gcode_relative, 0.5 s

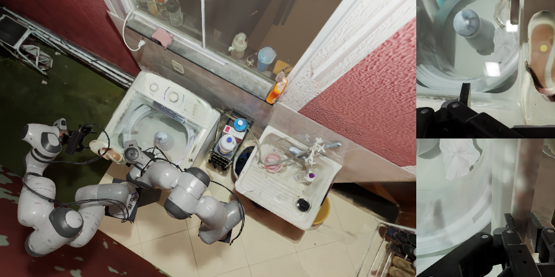R 230 286 404, 1 26 -96, -95 31 8, 16. L 267 483 577, 15 -43 -89, -93 25 -27, 88. Camera 162 -201 1899, 19 4 -98, 21 -98 0

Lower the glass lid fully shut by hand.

T1 G91 G1 X-1.4 Y0.0 Z-49.4 A-2.5 B-7.3 C0.4 S0.0
T2 G91 G1 X-15.1 Y3.9 Z-41.0 A-2.5 B6.6 C-2.0 S87.6
